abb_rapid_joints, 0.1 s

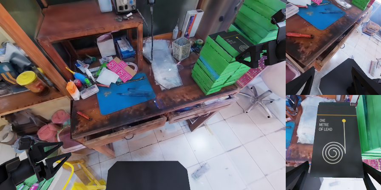R joints -33 68 40 -107 -71 -9 48, 572 -349 272, 63 23 -74, 35 -94 0, 94. L joints -39 -72 -24 102 53 -17 20, 293 321 83, 58 -64 -50, -58 -76 30, 68. Torso joints 20. Base. Camera 218 27 581, 53 1 -85, 0 -100 -1
T_ROB_R: MoveAbsJ [-33.3,68.4,40.1,-106.6,-71.3,-9.2,48.4], vmax, fine, tool0;
T_ROB_R: g_MoveTo 94.1;
T_ROB_L: MoveAbsJ [-38.5,-72.2,-24.0,102.1,52.8,-16.7,20.1], vmax, fine, tool0;
T_ROB_L: g_MoveTo 67.9;
Set_torso [20.0];
Set_base [0.0,0.0,0.0];

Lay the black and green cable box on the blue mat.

T_ROB_R: MoveAbsJ [-33.3,68.4,40.2,-106.5,-71.2,-9.0,48.5], vmax, fine, tool0;
T_ROB_R: g_MoveTo 85.3;
T_ROB_L: g_MoveTo 69.6;
